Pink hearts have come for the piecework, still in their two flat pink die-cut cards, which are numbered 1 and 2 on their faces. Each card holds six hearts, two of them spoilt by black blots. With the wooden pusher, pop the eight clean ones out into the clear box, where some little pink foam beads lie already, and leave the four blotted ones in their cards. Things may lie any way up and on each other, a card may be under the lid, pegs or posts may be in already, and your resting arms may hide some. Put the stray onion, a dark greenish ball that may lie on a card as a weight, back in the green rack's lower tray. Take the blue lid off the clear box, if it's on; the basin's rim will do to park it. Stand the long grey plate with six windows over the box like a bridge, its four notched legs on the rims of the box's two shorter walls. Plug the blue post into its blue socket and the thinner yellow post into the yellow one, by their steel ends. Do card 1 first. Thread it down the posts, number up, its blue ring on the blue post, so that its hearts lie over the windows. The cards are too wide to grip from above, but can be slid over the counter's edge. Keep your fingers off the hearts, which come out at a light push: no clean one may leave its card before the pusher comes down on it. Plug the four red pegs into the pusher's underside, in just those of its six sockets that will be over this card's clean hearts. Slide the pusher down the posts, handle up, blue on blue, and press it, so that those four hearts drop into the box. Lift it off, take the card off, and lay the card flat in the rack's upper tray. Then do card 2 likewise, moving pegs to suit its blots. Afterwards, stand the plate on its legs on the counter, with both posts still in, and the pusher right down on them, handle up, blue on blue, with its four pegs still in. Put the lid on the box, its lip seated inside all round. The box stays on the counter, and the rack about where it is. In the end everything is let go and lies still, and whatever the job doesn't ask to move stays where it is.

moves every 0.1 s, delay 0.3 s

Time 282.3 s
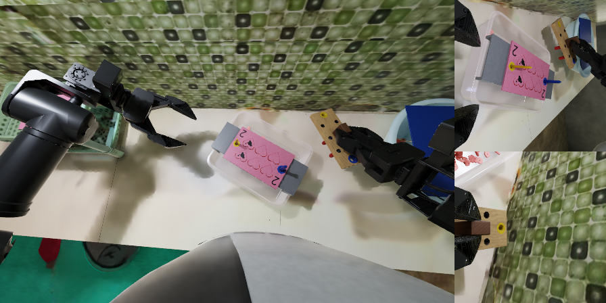C575 R563604301468551580594504534018e631546180 L472612295582550473468500405075e396567230

R495494501
hold
hold
hold
hold
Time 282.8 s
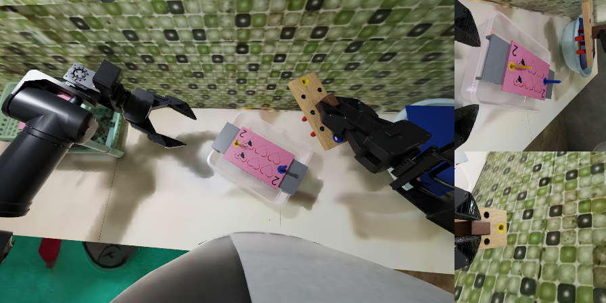C575 R550587303460537583591506541018e630552183 L472612295582550473468500405075e396567230

R491502497500496499490e498504501
R467509487500487498490e495514505
R441515474499476496490e490526512
R427520464498469495490e487534519
R430517461498469495490e486534524
R445514464497474496490e488528524
R465507476498483498490e492518518
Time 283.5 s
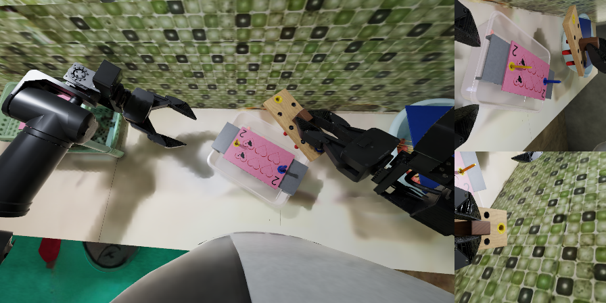C575 R530594293439543567574501567018e627559186 L472612295582550473468500405075e396567230

R485501491500493499490e496508509
R496499498
R499498499
R499499499
R499499499
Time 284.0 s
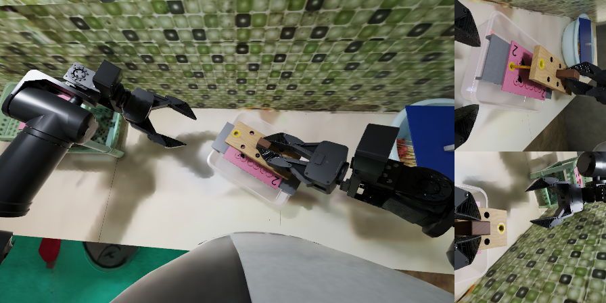C575 R515599283426548548555500584018e623568193 L472612295582550473468500405075e396567230

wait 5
R499503499
R500507499
R501512498
R501514498
R500513498
R501513498500500500490
R501513498e505494500
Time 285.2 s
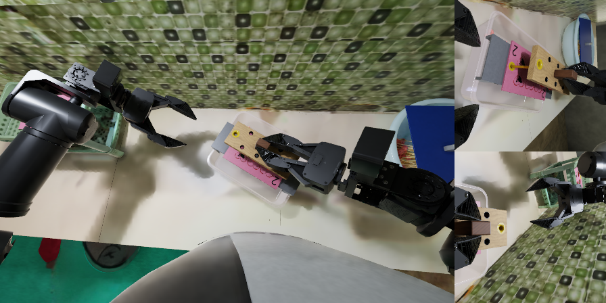C575 R515601283426547548554500584018e623568193 L472612295582550473468500405075e396567230

R501515497e505494501
R503515497
R504517497
R504518497
R504519497
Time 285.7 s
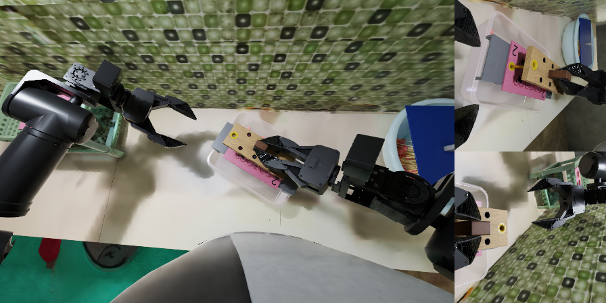C575 R514603283425544549554499584018e624567193 L472612295582550473468500405075e396567230

R505520497497500498490
R505521496497500498490
R505521496497500498490
R505521496497501498490
R500500500500500500490
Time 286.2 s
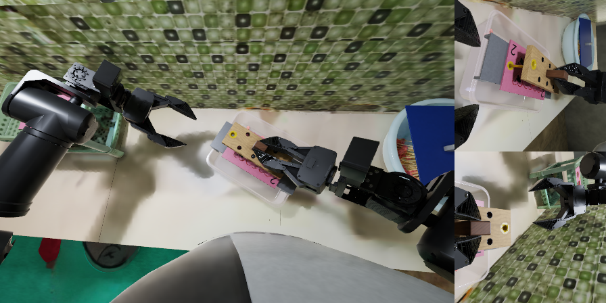C575 R513605283424543549554498584018e624567192 L472612295582550473468500405075e396567230

R500500500
R501502500
R501503500
R501503499
R501502499
